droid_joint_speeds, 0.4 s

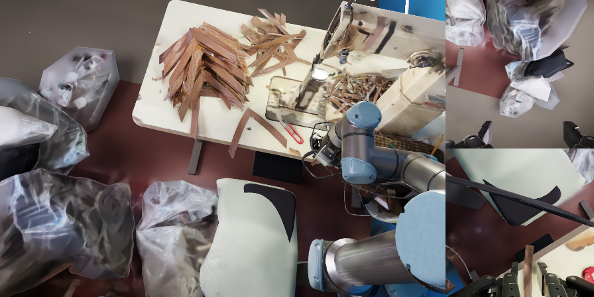R joints 73 -87 142 -145 -90 35, 371 -453 16, 0 0 -100, 80 60 0, 27. L joints 72 -126 112 -102 -81 -15, 373 539 423, 45 2 -89, 0 100 3, 88. Camera 90 -12 981, 34 -12 -93, -16 -99 7

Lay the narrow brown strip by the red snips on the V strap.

[0.00, 0.03, 0.01, -0.04, 0.00, 0.00, 0.70, 0.00, 0.00, 0.00, 0.00, 0.00, 0.00, 0.00]
